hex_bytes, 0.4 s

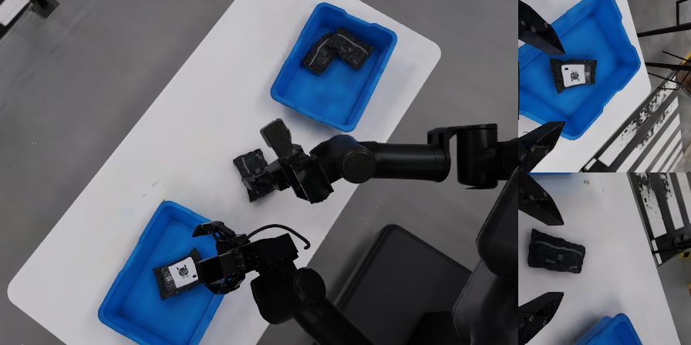R 4 1210 384, -40 82 41, 80 9 59, 104. L -140 1172 143, -67 75 4, -24 -27 93, 104. Camera 1298, 0 96 28, 100 0 0

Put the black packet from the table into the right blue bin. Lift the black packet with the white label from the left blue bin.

7C37D58867737118280007EB7F386B8EE756783000
